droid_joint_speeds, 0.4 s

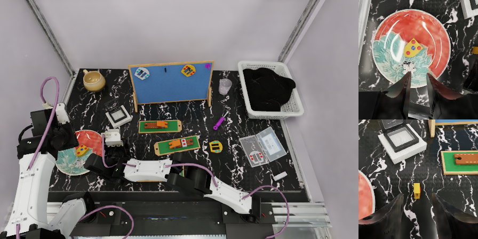R joints 76 143 110 -11 67 41, 275 211 75, 96 6 -26, 6 -100 1, 41. L joints 14 55 50 -47 -2 -2, 233 369 171, 61 19 -77, 28 -96 -1, 21. Camera -124 -21 889, 54 -2 -84, 0 -100 2

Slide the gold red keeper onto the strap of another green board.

[-0.03, 0.05, 0.02, 0.07, -0.02, 0.01, 0.53, 0.01, 0.00, 0.00, 0.01, -0.01, -0.01, 0.74]
